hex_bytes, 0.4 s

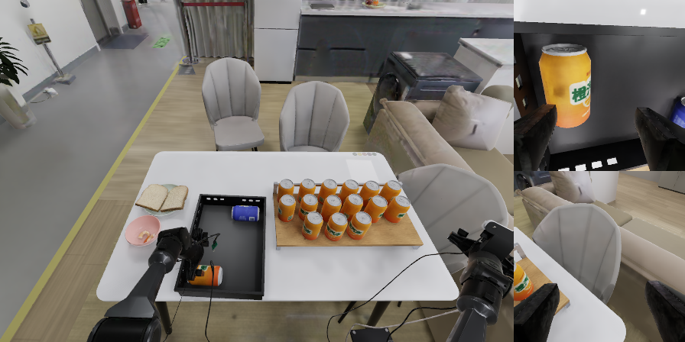R 623 604 321, 67 44 60, 68 -4 -73, 83. L -173 781 360, 16 96 22, 4 -22 97, 78. Camera 895, 1 71 70, 100 -1 0

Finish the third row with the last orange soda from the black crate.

80080080080080080001A8007FF7FF8058027F5148
